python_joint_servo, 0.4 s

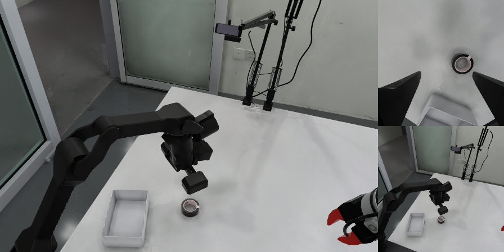R joints -34 124 107 -68 0 9, 361 -247 92, 7 -5 -100, -69 -73 -1, 86. Camera -195 -447 809, 72 25 -65, 35 -94 3
arm.servo_j([-0.602, 2.162, 1.863, -1.192, -0.002, 0.157])
arm.gripper.move(0.086)

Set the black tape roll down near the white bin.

arm.servo_j([-0.681, 2.293, 1.932, -1.241, -0.004, 0.183])
